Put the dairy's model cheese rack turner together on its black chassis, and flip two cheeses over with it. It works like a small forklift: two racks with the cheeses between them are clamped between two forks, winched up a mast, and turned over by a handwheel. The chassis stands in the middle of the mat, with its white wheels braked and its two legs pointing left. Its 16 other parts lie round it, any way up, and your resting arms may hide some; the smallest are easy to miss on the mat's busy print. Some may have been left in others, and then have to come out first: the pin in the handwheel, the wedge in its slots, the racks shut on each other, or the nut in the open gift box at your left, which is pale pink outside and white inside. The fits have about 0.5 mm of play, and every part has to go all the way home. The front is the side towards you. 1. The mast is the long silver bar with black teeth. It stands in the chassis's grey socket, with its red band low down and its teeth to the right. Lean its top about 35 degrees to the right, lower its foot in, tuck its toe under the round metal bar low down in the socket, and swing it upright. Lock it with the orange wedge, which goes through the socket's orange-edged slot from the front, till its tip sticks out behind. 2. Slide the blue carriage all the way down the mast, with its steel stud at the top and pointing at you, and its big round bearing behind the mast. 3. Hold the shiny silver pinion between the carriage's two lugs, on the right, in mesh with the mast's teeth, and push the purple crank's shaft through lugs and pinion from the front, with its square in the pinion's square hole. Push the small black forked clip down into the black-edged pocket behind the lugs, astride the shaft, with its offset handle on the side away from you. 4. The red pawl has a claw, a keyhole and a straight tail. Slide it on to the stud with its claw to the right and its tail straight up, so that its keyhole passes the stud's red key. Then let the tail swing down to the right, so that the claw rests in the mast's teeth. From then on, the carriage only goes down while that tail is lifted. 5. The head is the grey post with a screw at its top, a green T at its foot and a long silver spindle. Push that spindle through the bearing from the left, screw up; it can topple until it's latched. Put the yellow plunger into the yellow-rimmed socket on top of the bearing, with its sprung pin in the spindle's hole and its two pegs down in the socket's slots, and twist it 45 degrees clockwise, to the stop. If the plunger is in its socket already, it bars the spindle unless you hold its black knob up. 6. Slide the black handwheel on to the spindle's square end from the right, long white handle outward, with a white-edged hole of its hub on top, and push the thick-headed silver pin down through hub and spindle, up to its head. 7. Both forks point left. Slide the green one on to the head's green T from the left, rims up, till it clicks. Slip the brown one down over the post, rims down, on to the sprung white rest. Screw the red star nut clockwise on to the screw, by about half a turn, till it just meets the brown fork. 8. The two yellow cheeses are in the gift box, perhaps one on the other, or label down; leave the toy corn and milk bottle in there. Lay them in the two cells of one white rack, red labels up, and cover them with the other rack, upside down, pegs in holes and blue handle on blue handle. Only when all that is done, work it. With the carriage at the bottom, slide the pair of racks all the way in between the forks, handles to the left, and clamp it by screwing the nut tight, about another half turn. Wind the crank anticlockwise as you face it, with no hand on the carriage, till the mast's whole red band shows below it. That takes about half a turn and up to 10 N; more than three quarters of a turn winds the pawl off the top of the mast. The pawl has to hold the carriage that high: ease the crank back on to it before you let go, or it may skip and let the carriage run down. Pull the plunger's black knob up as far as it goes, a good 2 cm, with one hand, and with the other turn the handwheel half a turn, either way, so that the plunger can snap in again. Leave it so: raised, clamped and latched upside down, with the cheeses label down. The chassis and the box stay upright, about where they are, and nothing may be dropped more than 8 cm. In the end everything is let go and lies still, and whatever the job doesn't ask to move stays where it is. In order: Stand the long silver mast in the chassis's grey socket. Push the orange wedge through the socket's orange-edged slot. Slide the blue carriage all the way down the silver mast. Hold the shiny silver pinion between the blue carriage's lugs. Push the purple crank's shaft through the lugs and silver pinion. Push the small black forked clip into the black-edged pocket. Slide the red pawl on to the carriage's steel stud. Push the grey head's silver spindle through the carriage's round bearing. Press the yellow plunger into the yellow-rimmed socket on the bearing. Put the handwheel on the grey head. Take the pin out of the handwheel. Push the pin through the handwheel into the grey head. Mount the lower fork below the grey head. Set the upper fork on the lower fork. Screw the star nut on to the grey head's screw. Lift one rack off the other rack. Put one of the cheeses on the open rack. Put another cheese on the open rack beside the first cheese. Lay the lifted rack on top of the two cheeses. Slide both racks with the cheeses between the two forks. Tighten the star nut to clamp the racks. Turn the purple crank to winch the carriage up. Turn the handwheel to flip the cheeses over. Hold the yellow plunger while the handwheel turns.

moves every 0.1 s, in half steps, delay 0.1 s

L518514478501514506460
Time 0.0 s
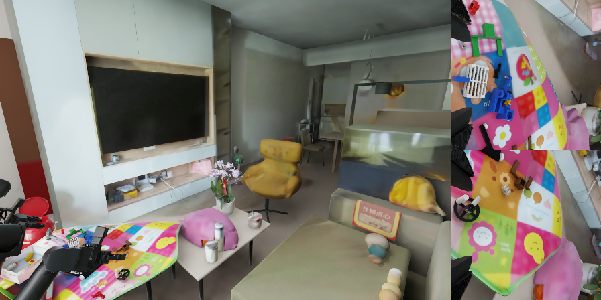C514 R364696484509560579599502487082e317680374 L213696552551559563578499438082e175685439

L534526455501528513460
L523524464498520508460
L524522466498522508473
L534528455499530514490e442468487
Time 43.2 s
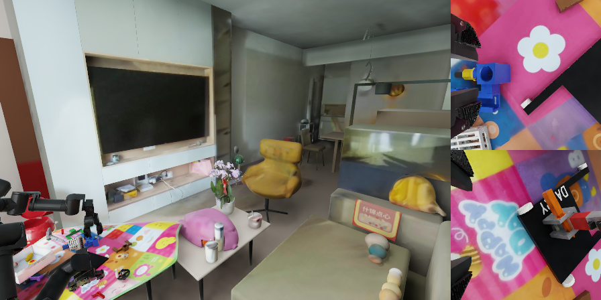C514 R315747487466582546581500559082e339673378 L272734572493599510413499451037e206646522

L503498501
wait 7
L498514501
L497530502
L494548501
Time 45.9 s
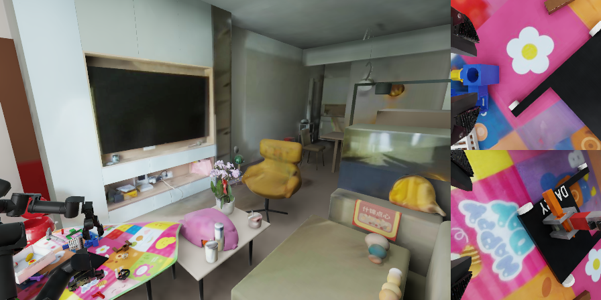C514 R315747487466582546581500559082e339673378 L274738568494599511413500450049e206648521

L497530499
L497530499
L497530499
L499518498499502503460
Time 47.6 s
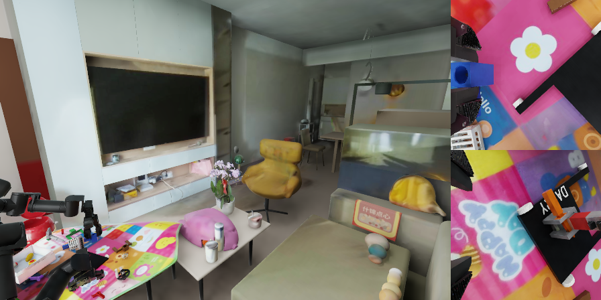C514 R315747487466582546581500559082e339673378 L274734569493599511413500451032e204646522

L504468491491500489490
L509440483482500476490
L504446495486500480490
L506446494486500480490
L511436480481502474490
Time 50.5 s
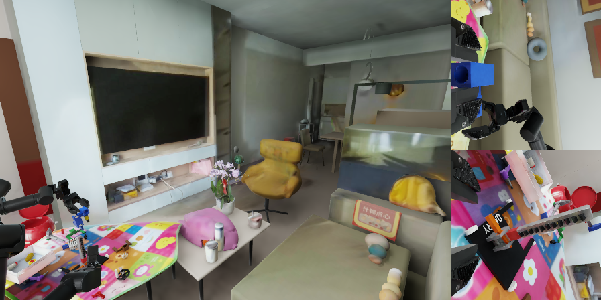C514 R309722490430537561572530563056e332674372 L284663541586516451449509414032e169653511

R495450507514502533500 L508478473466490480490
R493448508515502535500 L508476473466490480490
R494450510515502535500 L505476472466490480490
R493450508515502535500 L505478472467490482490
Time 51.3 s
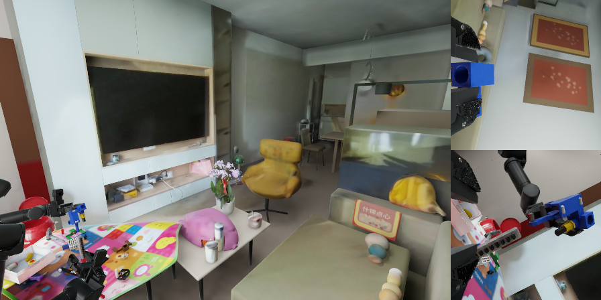C514 R304699493425484565551548571056e320681377 L287655530590470469462479410032e163666496

R492448509515500535500 L506512469471482477490e506556425
R489448509515500535500 L506520467471482477490e513560417
R489448509514500536500e486508515 L505522468473480476490
R489448509514500536500e491506512 L505522468473480476490
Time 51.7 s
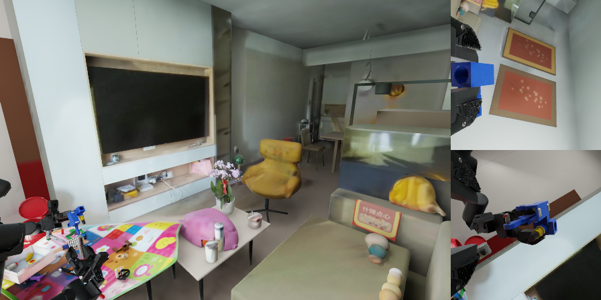C514 R303687495434457562538551577056e315684381 L288658525587452489470467410032e165676482

R488458507513500532500 L506522469474482478490
R490462506511500528500 L505518472478486482490
R491468505510500522500e499502507 L503516480483488487490
R495482503506500510500e518498499 L503508489491492492490
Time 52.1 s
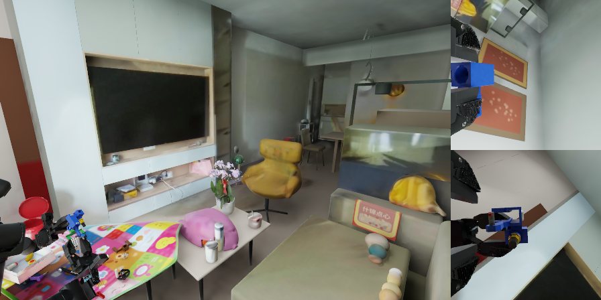C514 R302678496445439557528551581056e312685383 L289661520580440507475457413032e169683469

R492492502502498508500 L504508491492494493490
R495486503504500511500 L501506493492492493490
R495484503504500511500 L503508489492494493490
R497486502503500510500e514498501 L501506490493496492490
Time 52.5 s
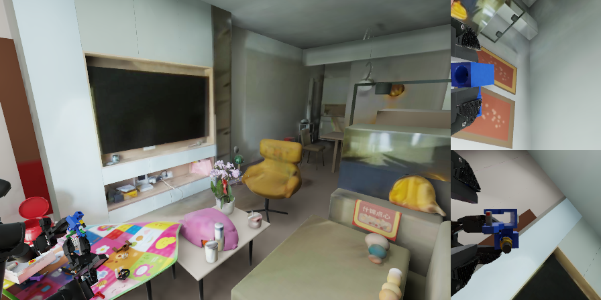C514 R301676496449435556525551583056e313685383 L290663518577437514477453414032e172685463

R498488501505500509500e523496501 L502504492494496494490
R494494501503498505500 L501504493493496495490
R494492501502498508500 L501502493494496494490
R497488502502500508500 L502504495495496496490
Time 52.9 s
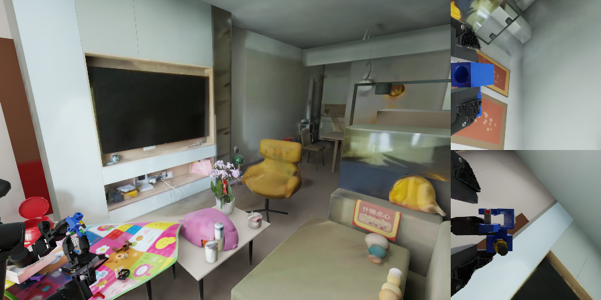C514 R300674496452430554522550584056e315685384 L290664517574435518478451416032e174686460

R497492502 L502502495
R498496501e516496500
Re518496499 Le506502490
Le506502490
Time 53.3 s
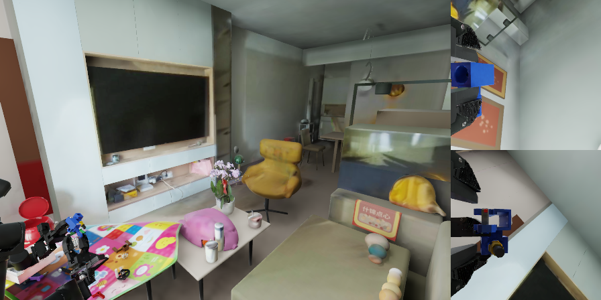C514 R300673497454429553521550584056e316685384 L290664517574435520478450416032e175686458

hold
hold
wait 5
R491488505501502502500
R482478513502502503500
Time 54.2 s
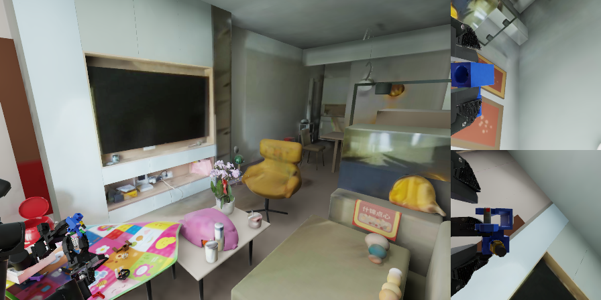C514 R300672497455429554521550584056e316685384 L290664516573435520478450416032e176687457

R474464519
R474458526
R483470514503500501460e513500506
R492488502503500501460e514498501
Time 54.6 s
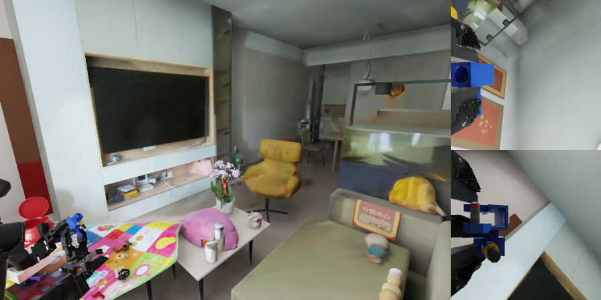C514 R296666502457428553521549584048e315686385 L290664516573435520478450416032e176687457

R496500498500498500460
R497502499499498498460
R497502499499498498460
R497502499500500500460
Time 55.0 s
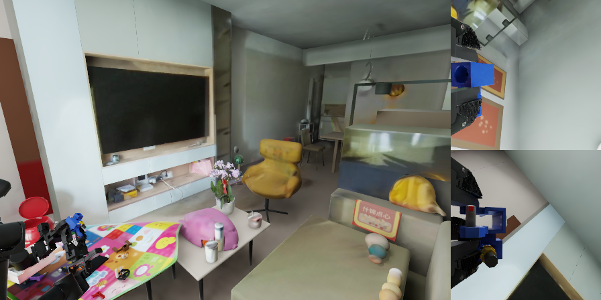C514 R296665501456428553521549585041e316685385 L290664517573435520478450416032e176687457

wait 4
L500500500499500498514
L500500500499500498514
L502500499500500500512
R504496500 L499502503500498500506
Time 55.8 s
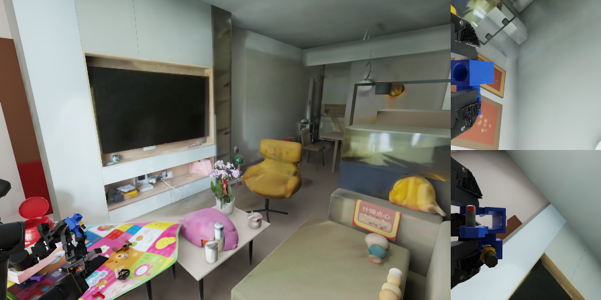C514 R295666501456428553521550584041e316685385 L290663516573434520478450416043e176687457

R505496502 L498502505
R504496500 L498502504
R503496501
hold
L487514498
L476522495
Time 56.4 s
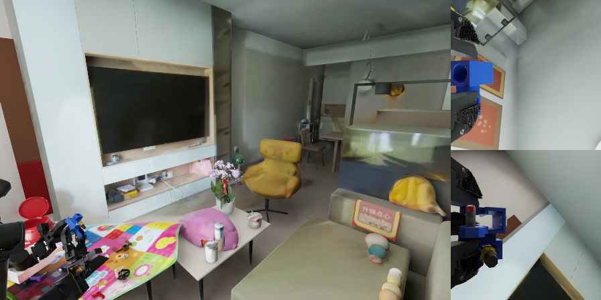C514 R295666501456428553521549584041e316685385 L289664516572434520478451416044e176687456

L475526493
L485516497
L487512498
L486512496
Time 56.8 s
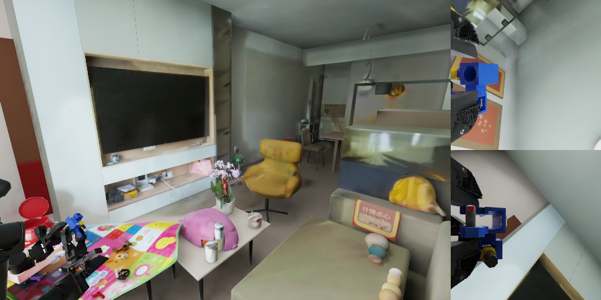C514 R295666501456428553521549584041e316686385 L286667515572434520478450416044e174686455

L486514496
L489512497
L492510498
L492508498
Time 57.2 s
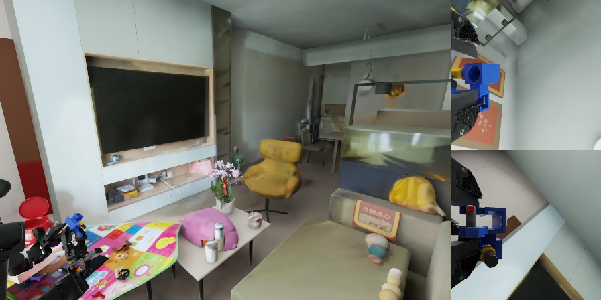C514 R295666501456428553521549584041e316686385 L283670514572434520478450416044e173686454

L492508498
L490510499
L493508499
L497504499
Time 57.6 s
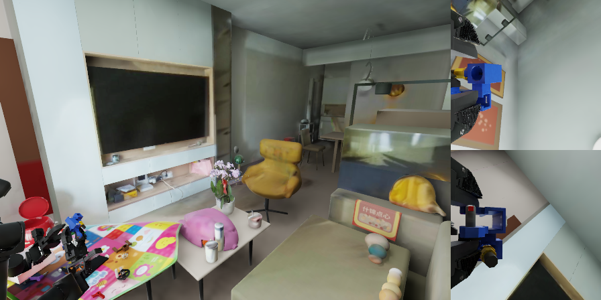C514 R295666501456428553521549584041e316685385 L282671514572434520478450416044e172685454

hold
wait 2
R500502504497496483490 L503522489497504515500
R499506507496492468490 L506542478494510531500
R502504508496490461490 L507552471495512535500
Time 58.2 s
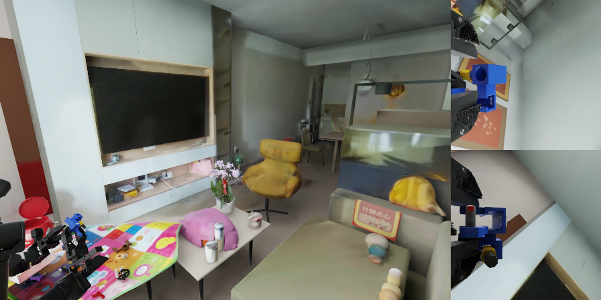C514 R295666502447434553524548584041e321684386 L283675513580443520481446418044e167683455

R500504509497490463490 L507550471495512535500
R500502509497490463490 L507550471495512535500
R500504509497490463490 L506548469496512534500
R499504507497490463490 L507550468496510534500e462472510
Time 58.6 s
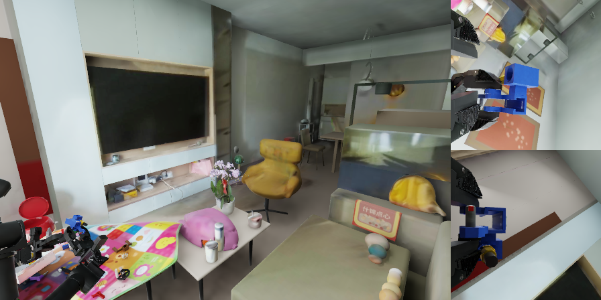C514 R295668504428453550531543585041e334680388 L284686507593466514490439421044e156677458

R500504509496492461490 L506550469495510535500e465472511
R502504508496492461490 L505548472494510533500
R502504508497490463490 L506546474496512534500
R500504509497490463490 L506548474496512534500
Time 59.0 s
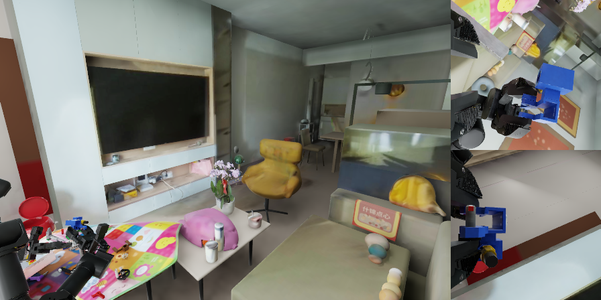C514 R295669506415476546536536586041e346674391 L285698501599492508501435424044e150671462

R500504509497490463490 L506546474496512534500
R499504507497490463490 L508546473494512533500
R499506507496490461490 L508542473495510532500
R499504507496490461490e535472533 L507544475495510532500
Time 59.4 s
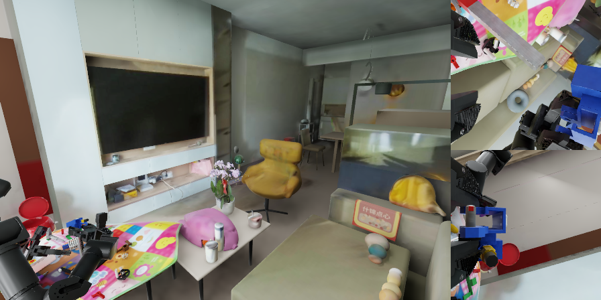C514 R295671508409502541539529587041e355667397 L286708496598518501513433427044e147668469

R500504509497490463490e531472538 L506544474495512532500
R501498506500494479490 L505522488499508519500
R503502505499494478490 L505500497e506506499
R503512505495492466490 Le502506492
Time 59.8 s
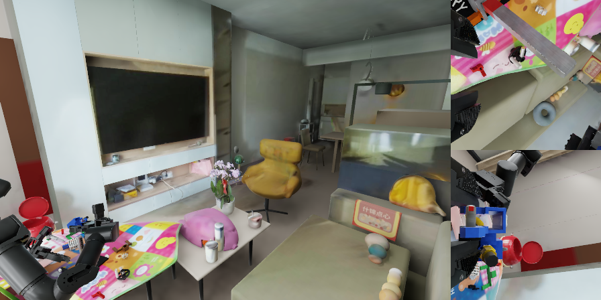C514 R295672509409522535540522589041e361662404 L287714493595532495518434427044e148668473

R503502510496492461490
R500502509497492463490
R502504508497490463490
R502506508497490463490
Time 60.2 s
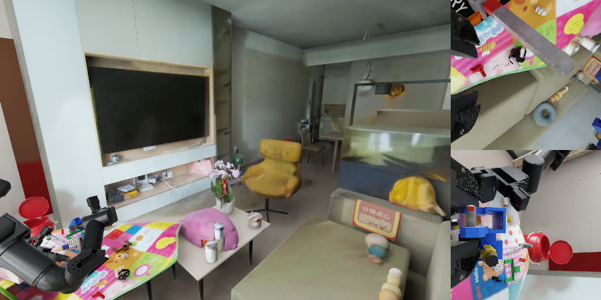C514 R296673511417547529539514591041e366655413 L287714493595532495518434427044e149668472

R502504508496490461490
R499504507494490462490
R500502509497490463490
R500504509497490463490
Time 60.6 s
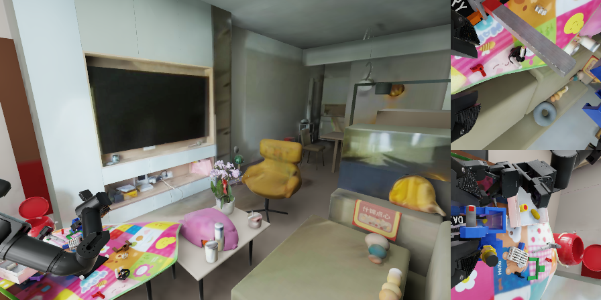C514 R297674513432569523536506593041e368647427 L287714493595532495518434427044e149668472

R499508507495490464490
R501510506496490465490
R503516505496494477490
R501516502499496489490
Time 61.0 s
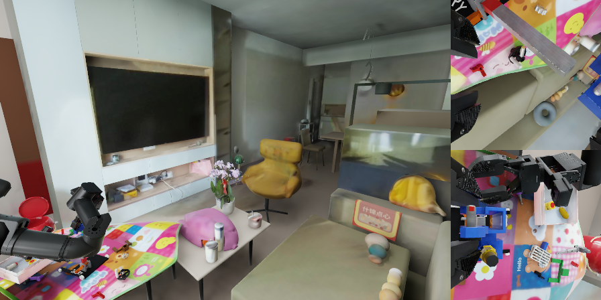C514 R296676514448583517531500595041e368639437 L287714493595532495518434427044e149668472

R504518500499500494490
R505514502
R504512502500500496490
R502512503
